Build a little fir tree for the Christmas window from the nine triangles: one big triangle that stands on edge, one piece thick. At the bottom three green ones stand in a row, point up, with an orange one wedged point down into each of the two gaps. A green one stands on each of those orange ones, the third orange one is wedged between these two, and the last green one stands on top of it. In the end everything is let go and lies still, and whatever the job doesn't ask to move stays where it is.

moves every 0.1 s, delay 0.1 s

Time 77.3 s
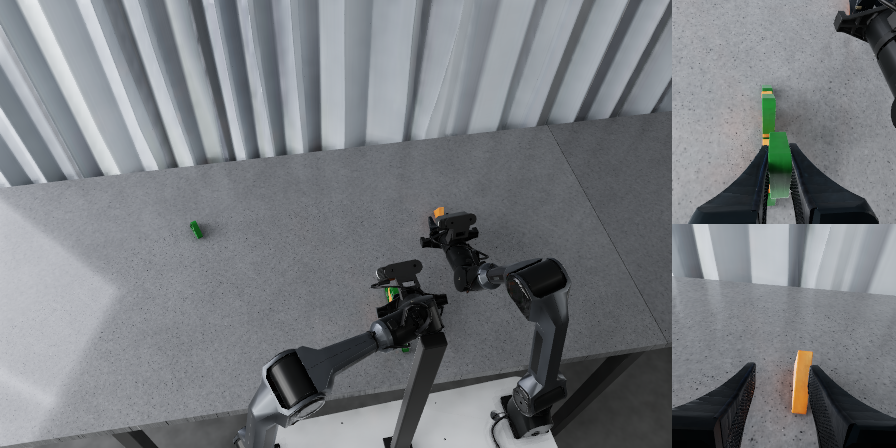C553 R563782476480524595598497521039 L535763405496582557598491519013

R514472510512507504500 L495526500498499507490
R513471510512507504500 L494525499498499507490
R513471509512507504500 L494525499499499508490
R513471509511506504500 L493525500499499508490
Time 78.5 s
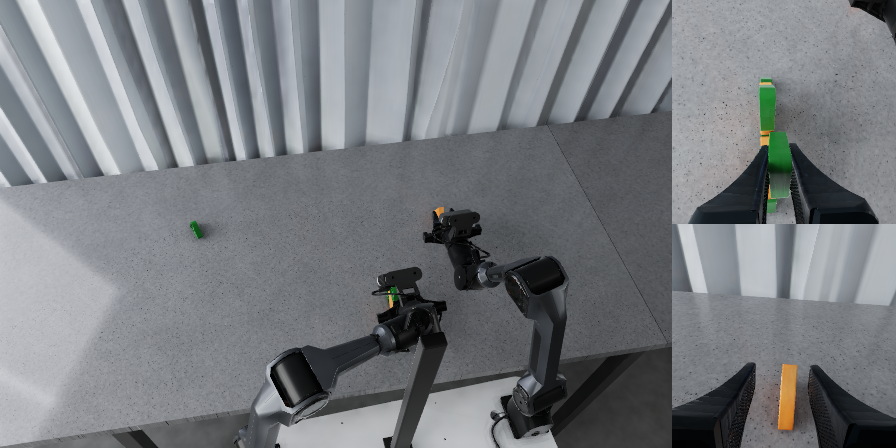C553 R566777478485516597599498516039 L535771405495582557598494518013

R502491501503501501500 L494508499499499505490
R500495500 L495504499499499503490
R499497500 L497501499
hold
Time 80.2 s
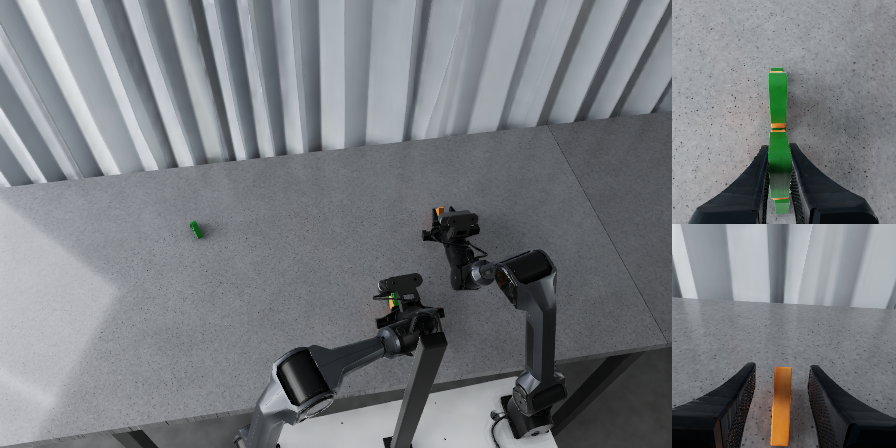C553 R566783483486513598599498515039 L534774404490583555598499519013

R500512504 L502504500
R500511504 L502503501
R500510503 L502503501
R500510503 L501503501
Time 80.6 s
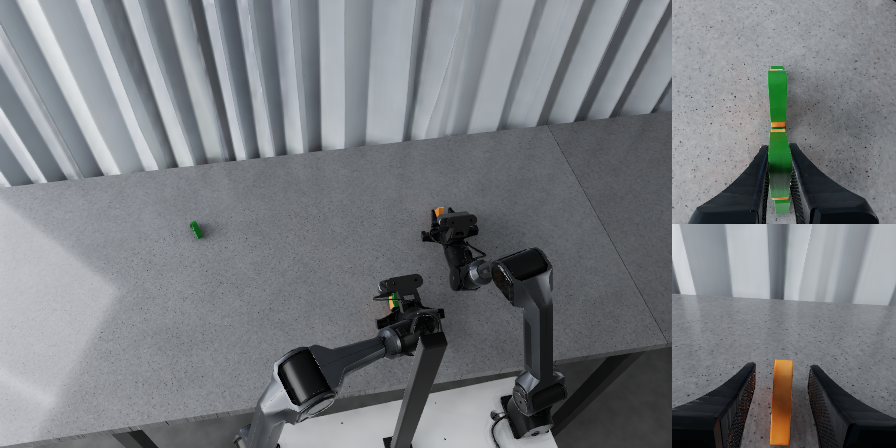C553 R566786484486513598599498515039 L534775404490583555598499520013

R500508502 L501503501
R501506501 L501502501
R501504501
R501503500 L501501501
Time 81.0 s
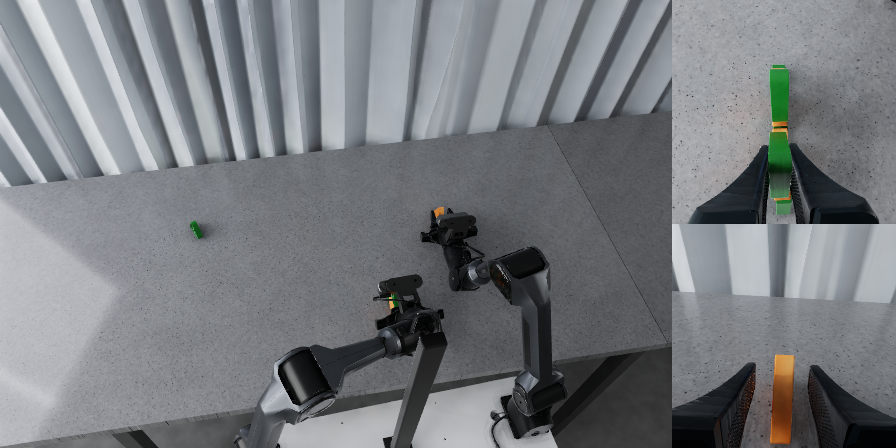C553 R566787484486513598599498515039 L533776404489583555598500520013

R501503500
R500504500
R500504500
R500502500
hold
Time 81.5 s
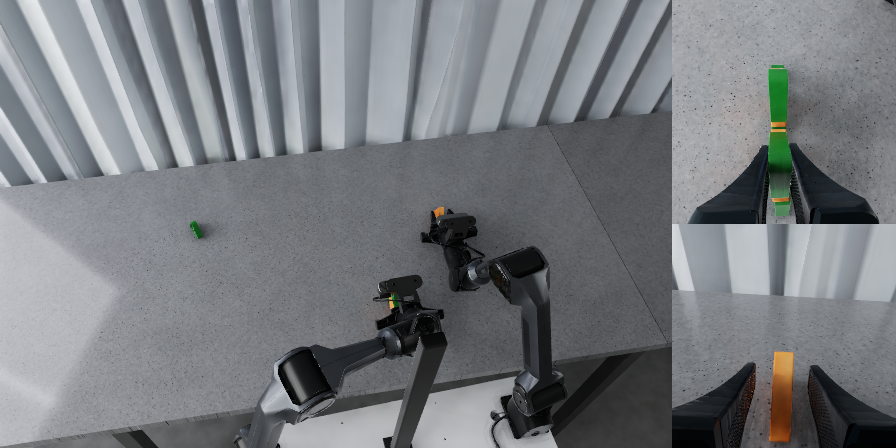C553 R566788484486513598599498515039 L534776404490583555598499520013

hold
hold
R500500500500500500460 L500500500500500500526
R500500500500500500460 L500500500500500500526
R500500500500500500476 L500500500500500500515
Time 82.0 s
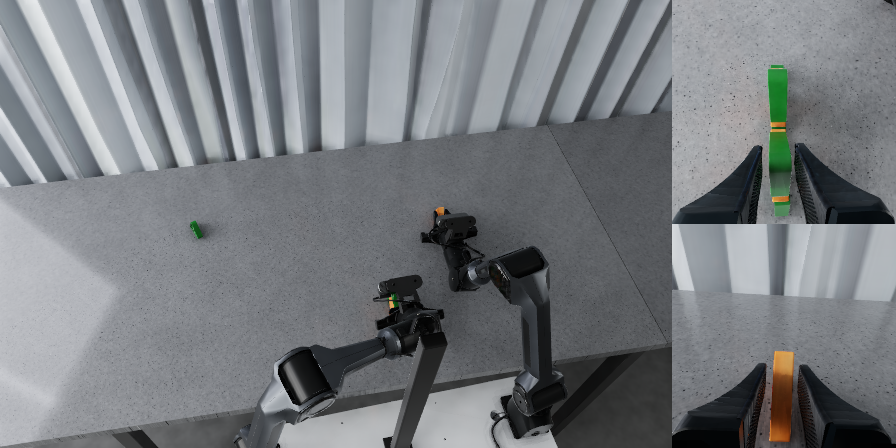C553 R566788484486513598599498515013 L534776404490583555598499520038

R500500500500500500488
R500500500500500500488
R500500500500500500488
hold
R500494498 L500489500
R499488497 L500478500
R495480490499498502490 L498464502501500499500
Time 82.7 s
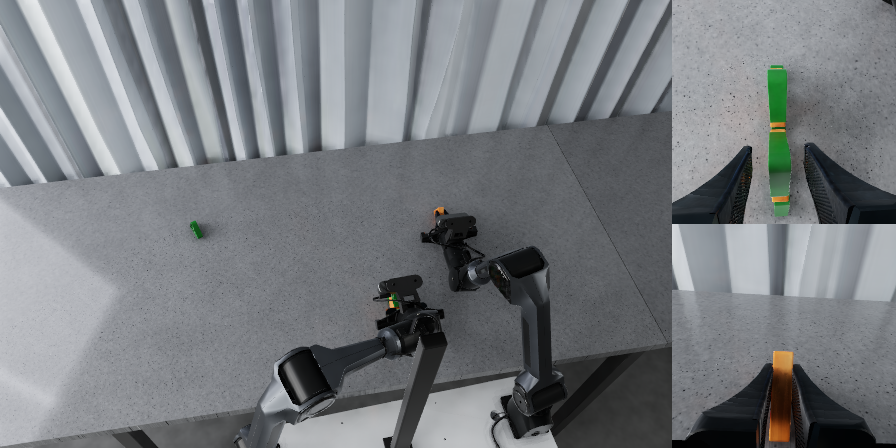C553 R566787484486513598599499515013 L534775405490582556598498519039

R492475484498496504490 L493455502
R489478478494494506490 L481460507501499499500
R486483474490492508490 L470468514501497500500
R487491479491493506490 L473479513
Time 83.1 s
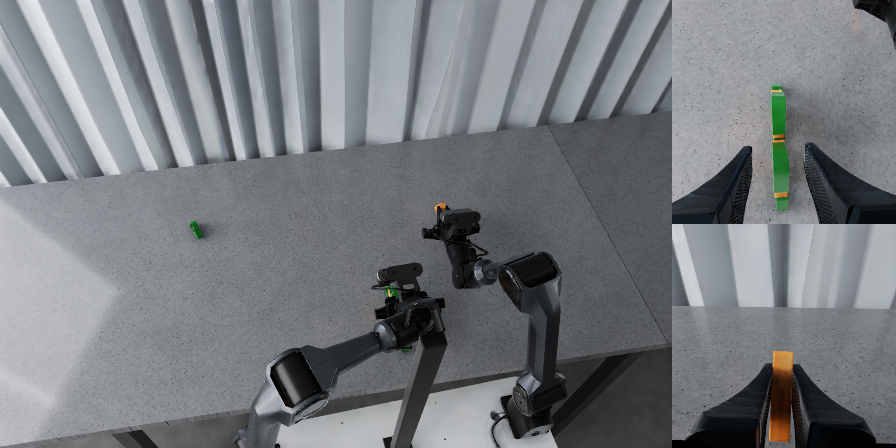C553 R565778480482515597598506518013 L530763407491581557598498520039

R488496481491493505490 L471487514501497501500
R488498481490493504490 L467493516501497501500
R488498479489493504490 L461496519501496502500
R490500484492494502490 L473497515
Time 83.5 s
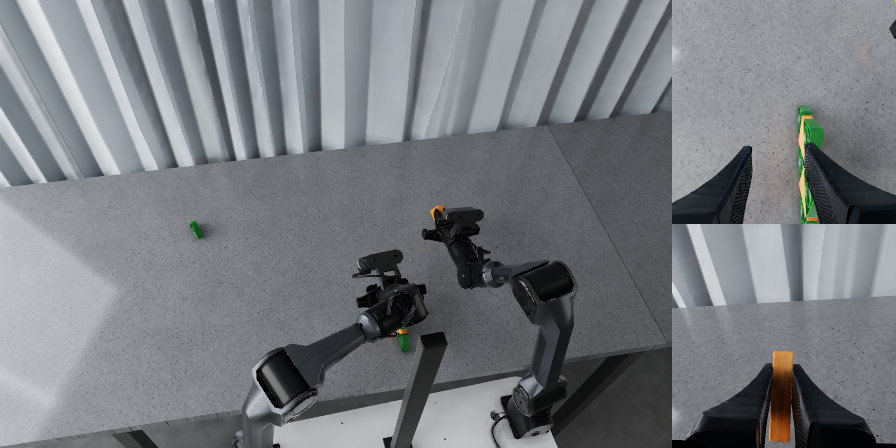C553 R562774474475522594596515522013 L519761412486581557597499525039

R490501484492495502490 L474497516503499500500
R489501482491494502490 L471498519503499500500
R488500478489494503490 L465499522503498500500
R490502482491495502490 L473498518503499501500
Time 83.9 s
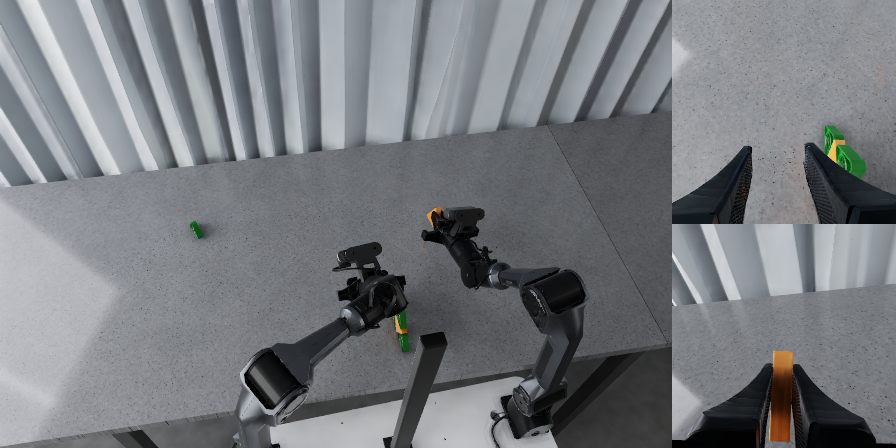C553 R559771470470527591594521525013 L508761417483580557596500529039

R490503481490495501490 L474498518503499501500
R490503479490494501490 L471498520503499501500
R488502477488494501490 L465499522504498500500
R490504481490495501490 L473498517503499500500
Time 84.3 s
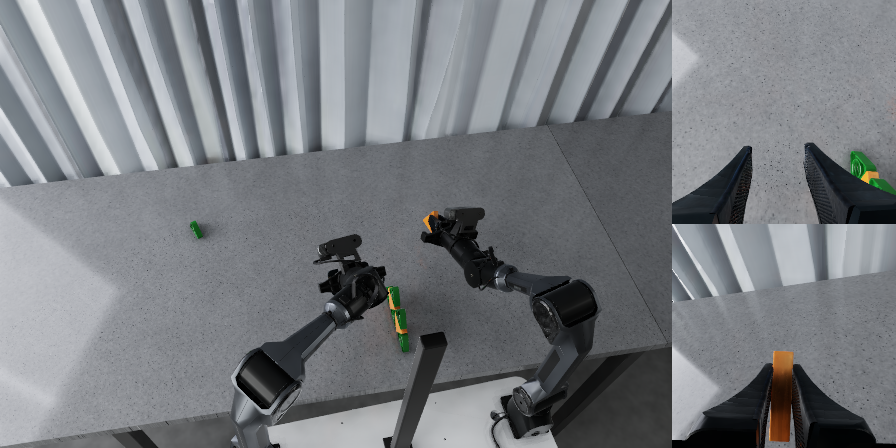C553 R557769464464533587592527527013 L498762422480579558595500533039

R490504480490495500490 L474498518503499500500
R489502479489495500490 L471499520503499501500
R487500476488494500490 L466499523504499501500
R490501482490496499490 L474498518503499500500
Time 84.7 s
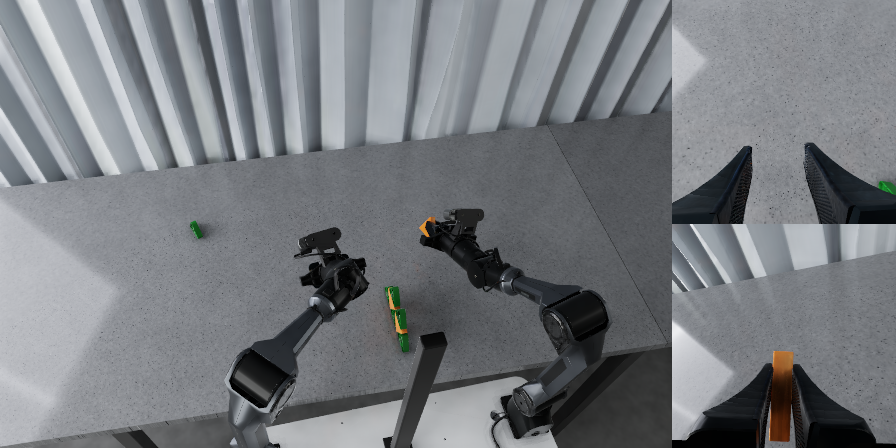C553 R554767458460541582590532529013 L487763428476577559593501537039

R490501481490496499490 L475498518504499500500
R489500478490495498490 L472498520504499500500
R487499475488495499490 L467499523504499501500
R490502480489496499490 L475499519503500501500
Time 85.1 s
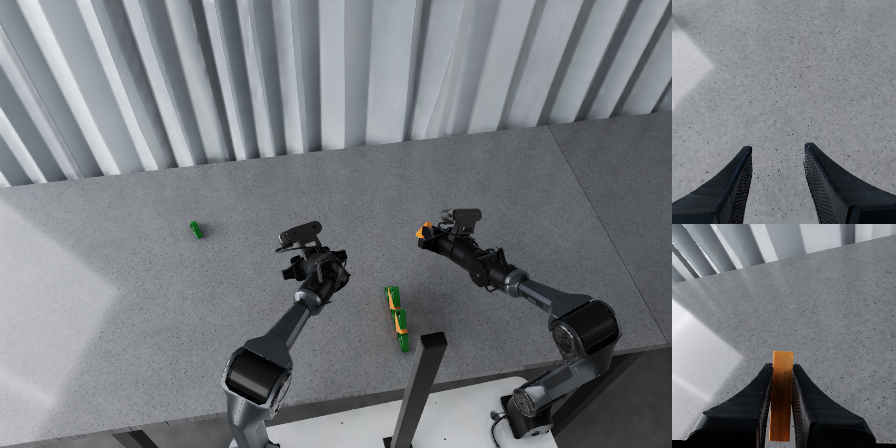C553 R551764452456547577589534530013 L476763433474575560592500540039

R490502479489497498490 L475501519503500501500
R488502477488497497490 L472503522502499500500
R487501473486497496490 L468504525503499500500
R491503480489497496490 L476502520
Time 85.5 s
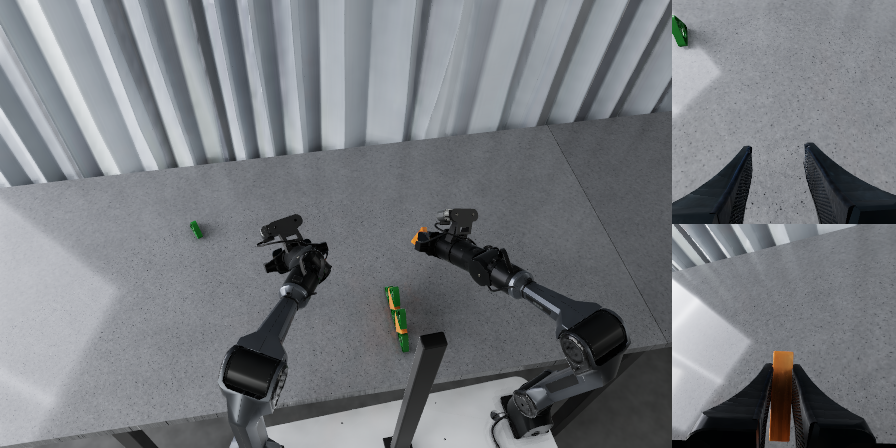C553 R547761446454554570588537529013 L465764438470574560590501544039

R492504479489497494490 L477498522504500500500
R491504476488497493490 L473497524504499500500
R489502472487498493490 L469497528505499500500
R493504478489498494490 L477495523505500500500
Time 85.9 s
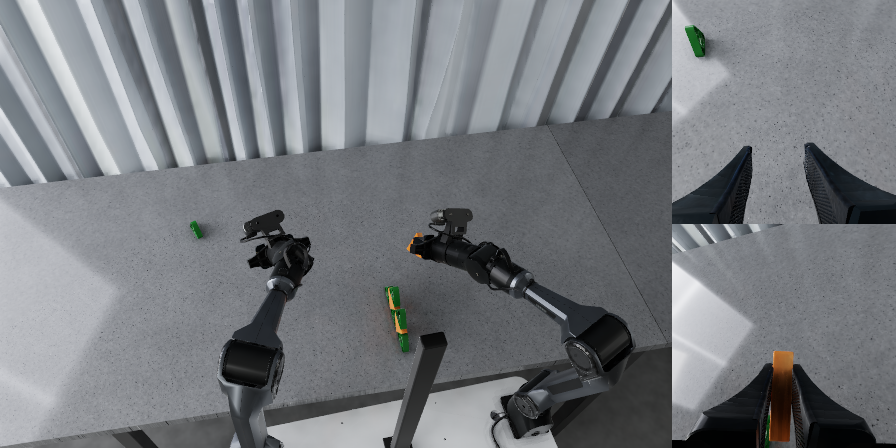C553 R543758439454562564589537528013 L455766443467573559588502547039

R494505478489499492490 L477494524505500500500
R493504476489498491490 L474493526506499500500
R491503472488499490490 L469493529506499500500
R495506479490499490490 L476493523506500499500
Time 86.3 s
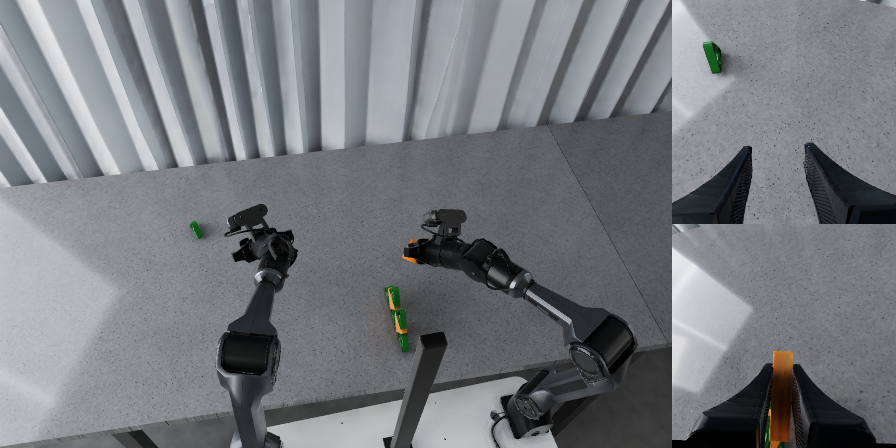C553 R540755432455569557590536527013 L445768448464572559587502550039

R496506479490500489490 L476492524506500499500
R495507477490500488490 L473491526506499499500
R494507474489500486490 L469490529507499499500
R497512480490500487490 L477490523507499499500
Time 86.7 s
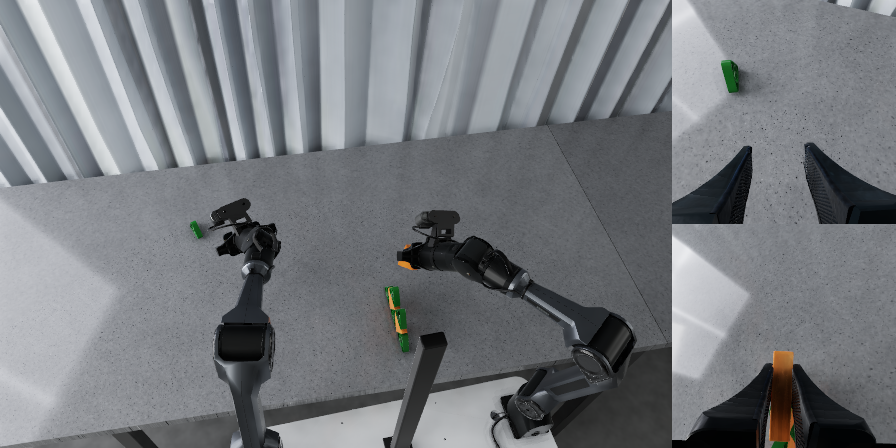C553 R536750425458574553591533525013 L434769454461571559585503553039

R499516481491501485490 L477490524507499499500
R499517480491501484490 L474488526508499499500
R498517478491501482490 L469487530509499499500
R501517484492501484490 L476486524508500499500
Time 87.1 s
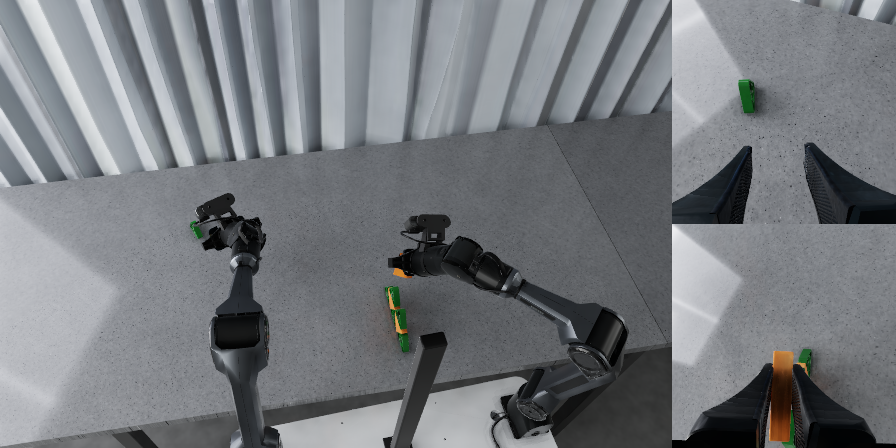C553 R532749418464580548593528524013 L424771459458570558583504556039

R504520488493501485490 L476485524508500499500
R506523490494501485490 L474484526508500499500
R506524491495501485490 L472483528509501499500
R508522493495501485490 L477482524509501499500
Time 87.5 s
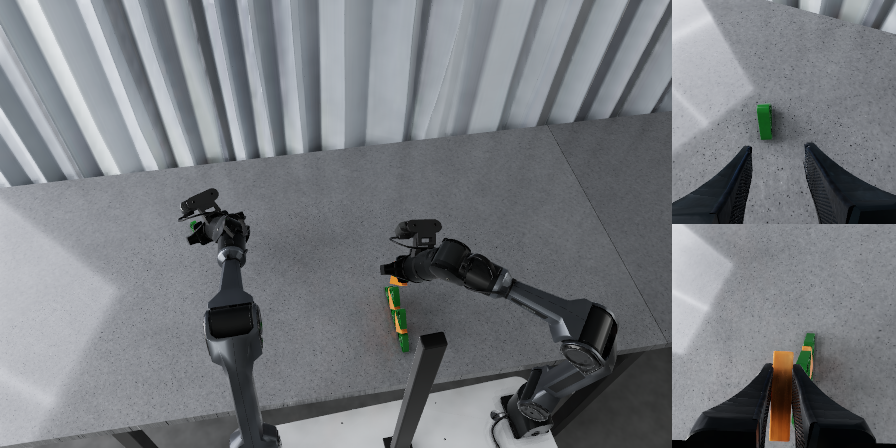C553 R530751414469584544595523523013 L412774465456569557581504558039

R509524495495502485490 L481483522509501499500
R510526496495502485490 L485483520509501498500
R511527497495502484490 L490482520509502498500
R512526497496502485490 L491480518509503499500
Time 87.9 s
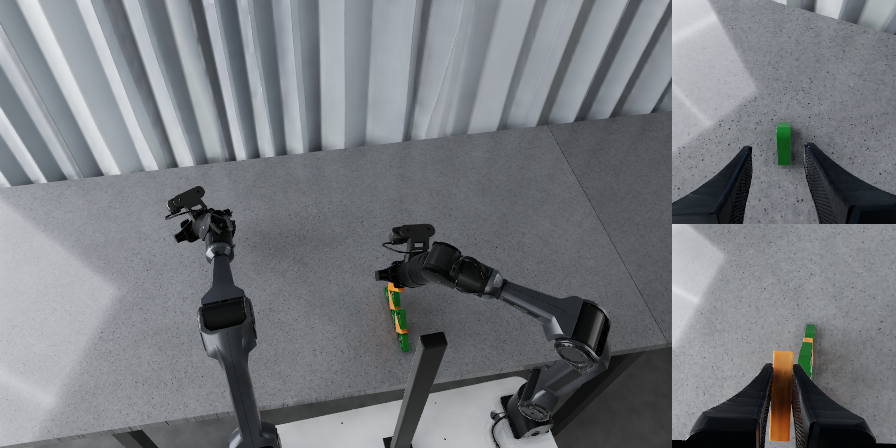C553 R529754413473587542596519522013 L406777468455570556580504560039

R513523498496502486490 L494477516509503499500
R513522499496502487490 L498475514510502499500
R514524498496501487490 L501474513510502499500
R514525498497501487490 L503473513511502499500
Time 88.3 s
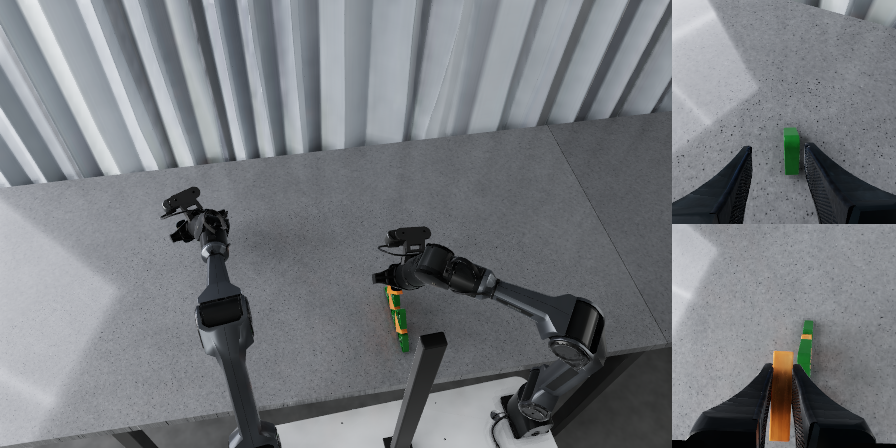C553 R528756413475588541596517522013 L404779468456571555581505559039

R515525498497501487490 L503474513511502499500
R514527498496501487490 L502474513511502499500
R514524498497501488490 L502474511510502499500
R513521498497501488490 L502474511509502500500
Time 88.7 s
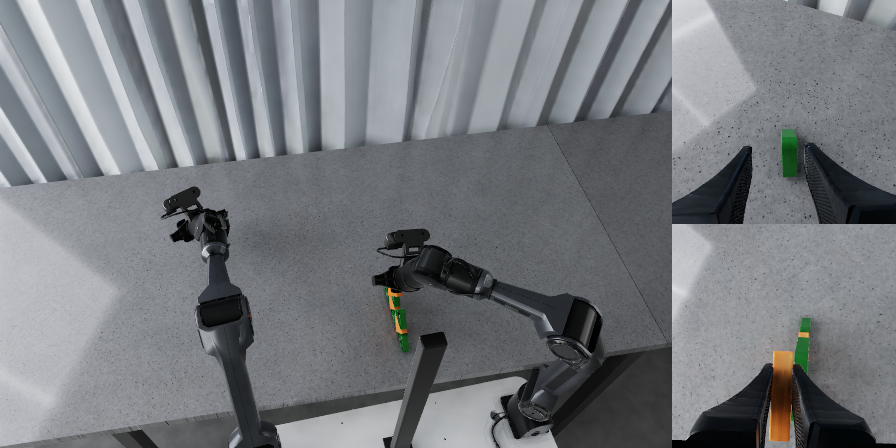C553 R529758413477589540597515521013 L404779469456570556581504559039

R513519498497501489490 L502474511509502500500
R514518499498501489490 L502474510510502500500
R514517498498501489490 L503473511510502499500
R514517498498501489490 L502474509509501499500
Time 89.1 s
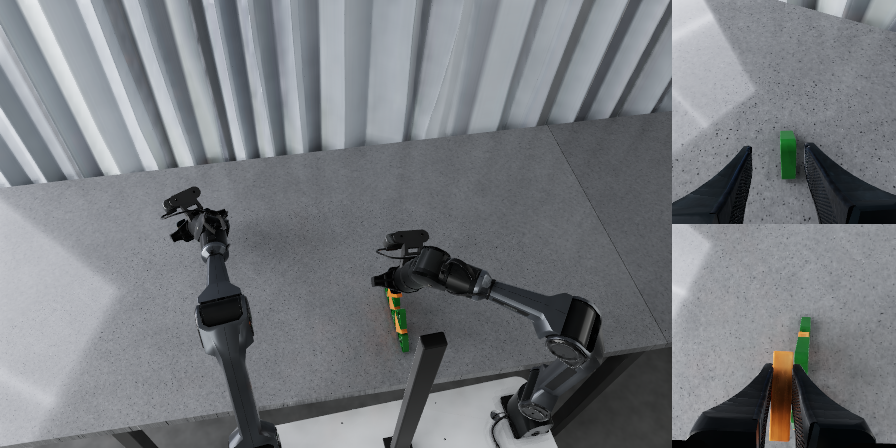C553 R529760413478589540597514521013 L404778470457569558582502558039

R513514498497501490490 L501479505506500500500
R510510498498501493490 L501485503504500500500
R507505498499500495490 L501492502
R504502499 L501497501
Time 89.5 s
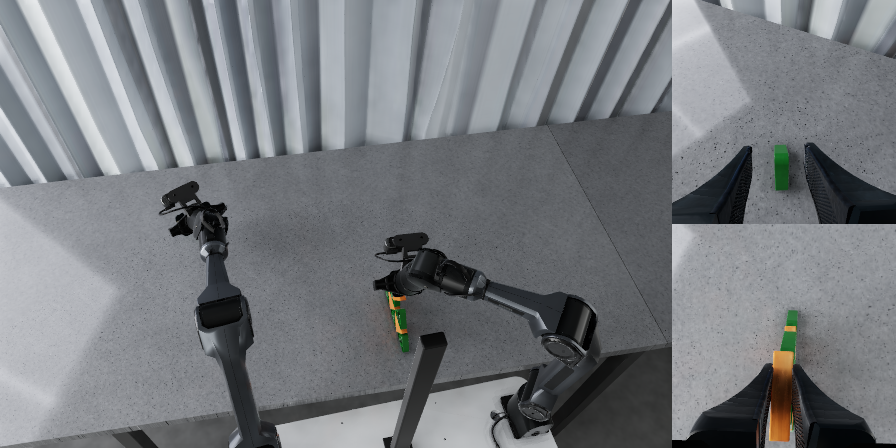C553 R532763413485591539598507520013 L404773472457566562582500558039

R502501500
hold
hold
hold
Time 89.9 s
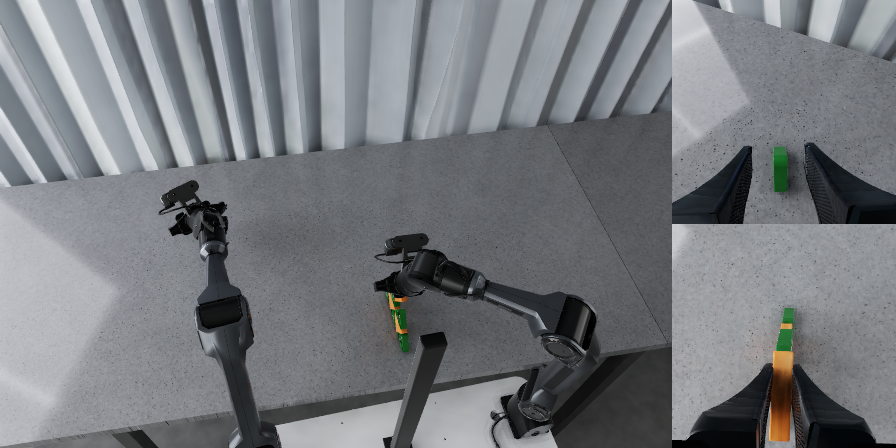C553 R532763413487591539598506520013 L404773472457565562582499558039

hold
R499504499499500499490 L499513503
R499508498498500498490 L498523505
R499508498 L498524504
R499508498498501498504 L497532502
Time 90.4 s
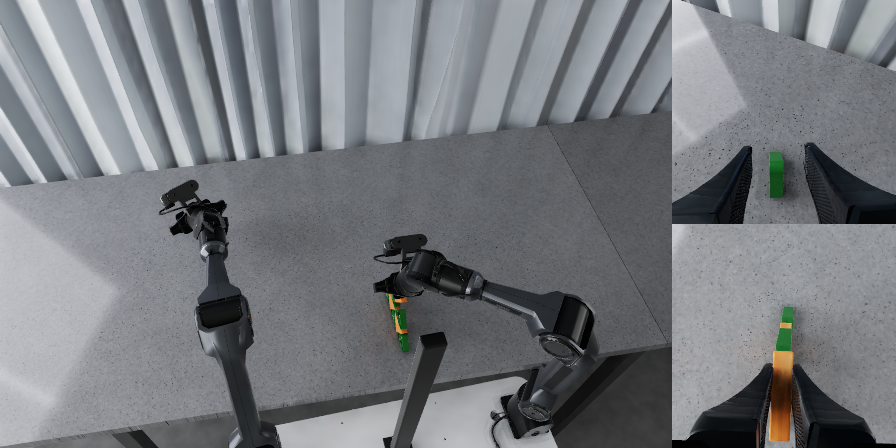C553 R532765413488592538598504520013 L404774474457563564581497558039

R500508498498501498500 L496533500497501500500
R500508498498501498500 L496531500497501500500
R501507498498501498490 L496529500497500500500
R501505498 L497523499497500501500
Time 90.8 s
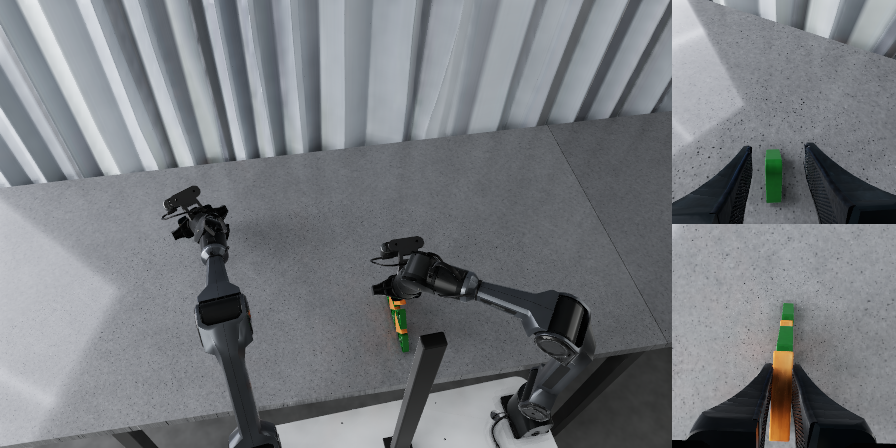C553 R531767412490593537598502521013 L404781475458564564582496557039

R501505498499501499507 L497521498497500501500
R501505499498501499500 L498520498496500501500
R501506499 L498521498496500500500
R501506499498501498500 L498522497496500500500
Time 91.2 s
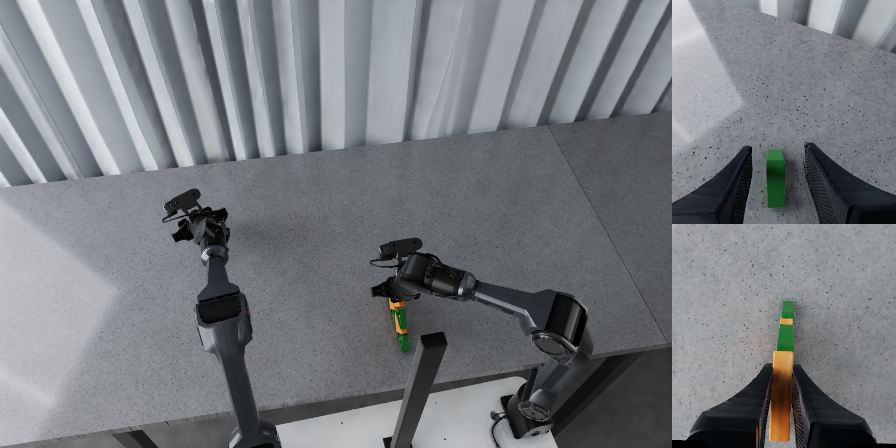C553 R531768412492593536598501521014 L403784475457564564582497557039

R502505498 L498520498497500500500
R502504498 L497519497497500501500
R501502498 L497517496497500501500
R501502498 L497515495496499500500
